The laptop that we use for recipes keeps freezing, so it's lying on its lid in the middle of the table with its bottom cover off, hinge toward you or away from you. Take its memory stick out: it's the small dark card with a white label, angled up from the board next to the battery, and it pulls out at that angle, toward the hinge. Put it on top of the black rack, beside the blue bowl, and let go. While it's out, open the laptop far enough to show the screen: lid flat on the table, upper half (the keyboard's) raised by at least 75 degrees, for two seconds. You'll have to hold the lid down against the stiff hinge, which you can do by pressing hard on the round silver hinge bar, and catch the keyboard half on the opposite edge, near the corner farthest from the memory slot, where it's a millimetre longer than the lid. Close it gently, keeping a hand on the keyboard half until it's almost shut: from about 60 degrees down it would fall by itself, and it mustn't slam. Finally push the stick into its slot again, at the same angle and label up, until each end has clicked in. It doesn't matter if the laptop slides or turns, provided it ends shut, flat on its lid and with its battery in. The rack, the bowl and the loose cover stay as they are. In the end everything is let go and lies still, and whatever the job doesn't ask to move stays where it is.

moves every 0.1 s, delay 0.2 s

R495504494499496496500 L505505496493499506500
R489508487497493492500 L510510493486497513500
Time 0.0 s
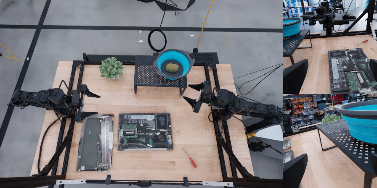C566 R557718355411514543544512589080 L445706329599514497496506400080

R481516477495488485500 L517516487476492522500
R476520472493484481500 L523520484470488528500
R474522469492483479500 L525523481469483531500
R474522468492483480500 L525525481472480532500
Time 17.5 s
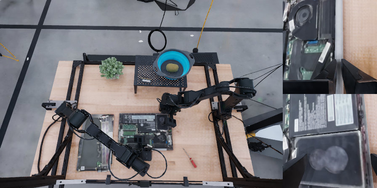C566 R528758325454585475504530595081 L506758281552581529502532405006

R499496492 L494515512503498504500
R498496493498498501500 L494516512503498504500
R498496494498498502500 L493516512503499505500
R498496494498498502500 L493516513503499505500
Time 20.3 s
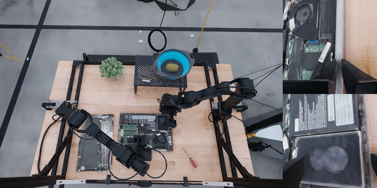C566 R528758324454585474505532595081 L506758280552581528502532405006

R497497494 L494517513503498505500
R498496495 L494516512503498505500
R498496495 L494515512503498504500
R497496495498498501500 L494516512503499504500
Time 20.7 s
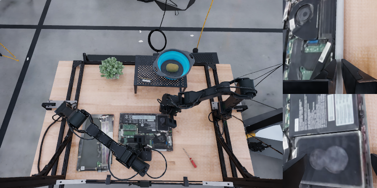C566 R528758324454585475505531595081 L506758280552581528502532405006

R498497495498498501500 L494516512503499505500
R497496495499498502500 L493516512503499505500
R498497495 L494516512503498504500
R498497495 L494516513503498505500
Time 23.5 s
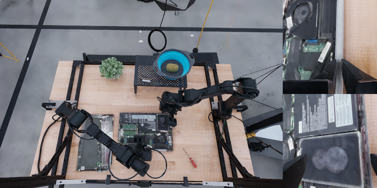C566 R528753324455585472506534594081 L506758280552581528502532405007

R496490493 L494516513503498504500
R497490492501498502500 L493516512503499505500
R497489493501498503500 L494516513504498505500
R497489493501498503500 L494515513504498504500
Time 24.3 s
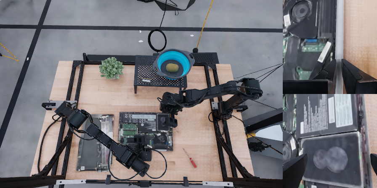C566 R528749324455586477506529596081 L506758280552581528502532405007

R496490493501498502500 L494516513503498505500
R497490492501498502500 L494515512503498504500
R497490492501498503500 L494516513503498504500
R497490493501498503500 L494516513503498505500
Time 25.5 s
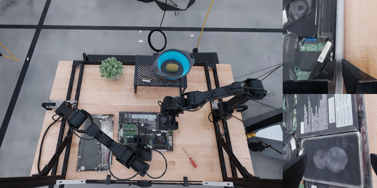C566 R528744322455588486506518598081 L506758280552581528502532405007

R497492492501498502500 L494515512503499505500
R497492493 L494515512503499505500
R498492492501498502500 L494516513504498505500
R498494493 L494516513504498504500
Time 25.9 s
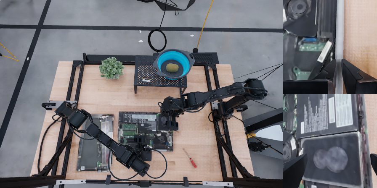C566 R528743322455589489506515599081 L506758280552581528502531405007

R498497495498498502500 L494515512503498504500
R499500496496498501500 L493516513503498504500
R499501496496498501500 L494515513503498504500
R499499495497498501500 L494516513503499505500
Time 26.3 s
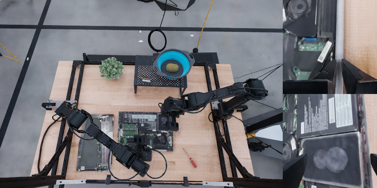C566 R528743321454588489506516599081 L506758280552581528502532405007

R499500495498498501500 L494516513503499505500
R499500496497498502500 L494515512503498505500
R499499495497498501500 L494516513503498505500
R499499494498498501500 L494516513503498504500
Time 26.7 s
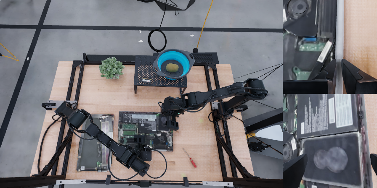C566 R528744322454588487506517598081 L506758280552581528502532405007

R498497494 L493516512504499504500
R499498494 L494516513504498504500
R499498495 L494516513503498505500
R499497495 L494516513503498505500
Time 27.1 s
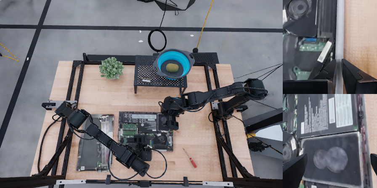C566 R528744322454588487506518598081 L506758280552581528502532405007

R499497494 L494515513503498504500
R499497494 L494516512503499504500
R499498494 L493516513503499505500
R499498494 L494515513503498505500
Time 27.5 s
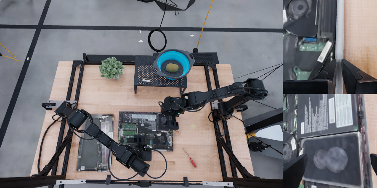C566 R528744322454588487506518598081 L506758280552581528502532405007

R499498494 L494515512503498505500
R498497494 L494516513504498505500
R498497494 L494516513504498504500
R498497494 L494516512503498504500
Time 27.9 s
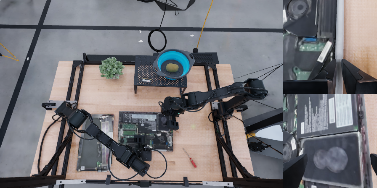C566 R529744322454588487506518598081 L506758280552581528502532405007

R498497494 L494516513503499505500
R498497494 L493516513503499505500
R498497494 L494516513503498505500
R499498495 L494517513503498504500
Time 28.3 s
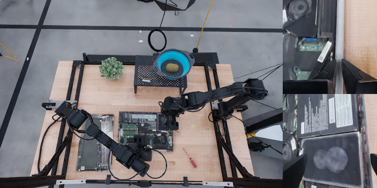C566 R529744322454588487506518598081 L506758280552581528502532405007

R498497495 L494516513503498504500
R499497495497498501500 L493516513504498505500
R499497496496498501500 L493516513503498505500
R499496496495498501500 L494516512503499505500
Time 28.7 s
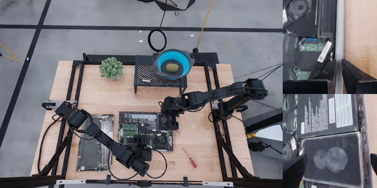C566 R528744322454588486506518598081 L506758280552581528502532405007

R499496496494498502500 L494516513503499505500
R499496496493498502500 L494515512503498504500
R500497496492498502500 L494516512504498504500
R500496495492499503500 L494515513503498504500
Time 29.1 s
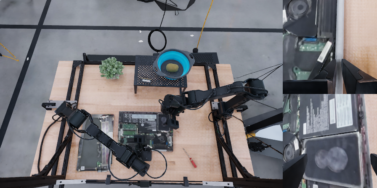C566 R528743322453586480505525597081 L506758280552581528502531405007

R500497496492499503500 L493516512503499505500
R500497496492499504500 L493516513503498505500
R500497496492499504500 L494516513503498504500
R501497496493500504500 L494516512503498504500
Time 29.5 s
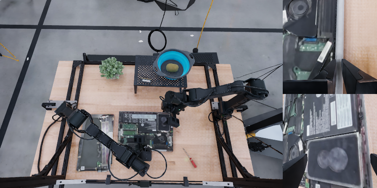C566 R528743322450582473505534594081 L506758280552581528502532405007

R501497495493500503500 L494516513504498505500
R500497495494499504500 L494515512504499505500
R500497495494499504500 L494515513503499505500
R500497495496499502500 L493516513503498505500
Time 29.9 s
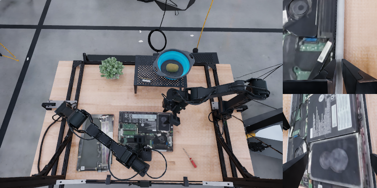C566 R529742322446578468505541591081 L506758280552581528502532405007

R500497495 L493516513503498504500
R500497495 L494516512503498504500
R500498496 L494516513503498505500
R500498495 L494515513503498505500
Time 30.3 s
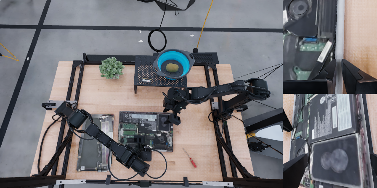C566 R529742322444576467506544590081 L506758280552581528502531405007

R500497495 L494515513504499504500
R500498495 L494516513504499504500
R500498495 L494517513503498505500
R499497496 L494516513503498505500
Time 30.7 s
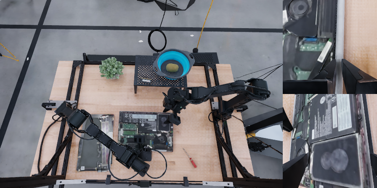C566 R529742322444576466505544590081 L506758280552581528502532405007

R500498496 L494515513503498504500
R500497495 L494516513503498504500
R500498495 L493516513503498505500
R500498496 L494515512504499505500
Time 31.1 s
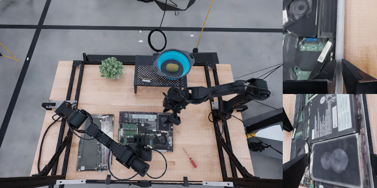C566 R529742322444576466505544590081 L506758280552581528502531405007

R500497496 L495515512504499504500
R500497495 L494516513503498504500
R499498495 L494516513503498505500
R500498495 L494516514503498505500
